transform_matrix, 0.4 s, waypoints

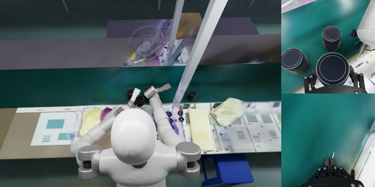R 570 -193 6, 26 -43 -86, -86 -51 -1, 4. L 494 3 119, 69 -37 -62, -47 -88 1, 70. Camera -93 -13 1235, 50 0 -86, -1 -100 -1
right matrix: 0.438 -0.859 0.265 0.570 -0.745 -0.511 -0.428 -0.193 0.503 -0.010 -0.864 0.006; gripper: 0.004
left matrix: 0.547 -0.473 0.691 0.494 -0.289 -0.881 -0.375 0.003 0.786 0.005 -0.618 0.119; gripper: 0.070

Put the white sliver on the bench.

right matrix: 0.510 -0.804 0.305 0.566 -0.695 -0.594 -0.404 -0.194 0.507 -0.006 -0.862 0.025; gripper: 0.000
left matrix: 0.546 -0.473 0.691 0.494 -0.289 -0.881 -0.374 0.003 0.786 0.005 -0.618 0.119; gripper: 0.055
